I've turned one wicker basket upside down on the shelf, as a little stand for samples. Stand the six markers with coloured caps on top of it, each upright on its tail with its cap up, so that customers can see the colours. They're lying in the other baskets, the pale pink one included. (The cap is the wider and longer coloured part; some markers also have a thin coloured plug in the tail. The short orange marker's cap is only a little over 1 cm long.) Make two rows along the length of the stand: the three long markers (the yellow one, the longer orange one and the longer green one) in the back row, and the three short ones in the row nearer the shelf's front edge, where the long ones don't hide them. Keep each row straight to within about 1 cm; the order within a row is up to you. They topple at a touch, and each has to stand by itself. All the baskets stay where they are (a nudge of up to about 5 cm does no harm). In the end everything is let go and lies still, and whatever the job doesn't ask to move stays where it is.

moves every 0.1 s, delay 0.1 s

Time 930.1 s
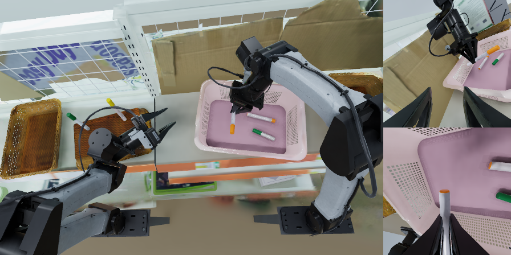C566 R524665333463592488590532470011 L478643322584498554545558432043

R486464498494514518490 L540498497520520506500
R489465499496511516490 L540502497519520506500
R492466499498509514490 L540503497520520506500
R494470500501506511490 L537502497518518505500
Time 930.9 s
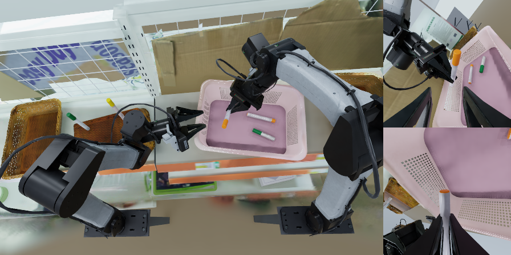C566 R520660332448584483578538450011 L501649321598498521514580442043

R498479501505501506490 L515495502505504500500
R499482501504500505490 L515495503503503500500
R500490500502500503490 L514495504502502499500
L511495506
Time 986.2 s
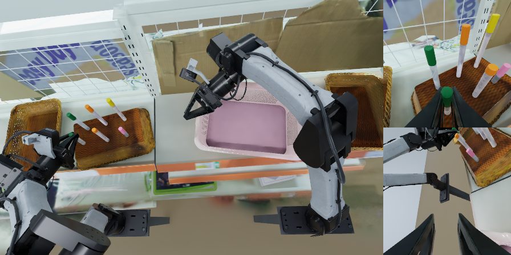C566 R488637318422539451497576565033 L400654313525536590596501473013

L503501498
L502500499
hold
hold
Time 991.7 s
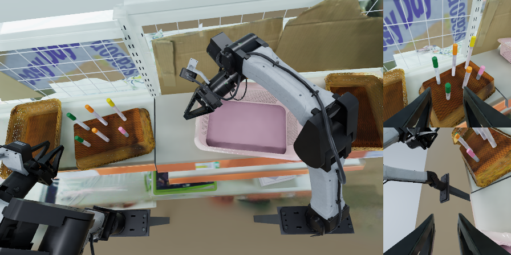C566 R488637318422539451497576565033 L397638300527533591596501471043

hold
hold
hold
hold
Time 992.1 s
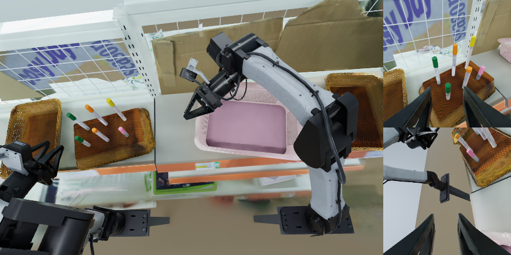C566 R488637318422539451497576565033 L397638300527533591596501471043

hold
hold
hold
hold
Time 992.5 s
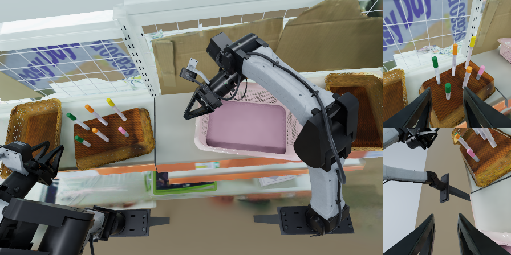C566 R488637318422539451497576565033 L397638300527533591596501471043

done
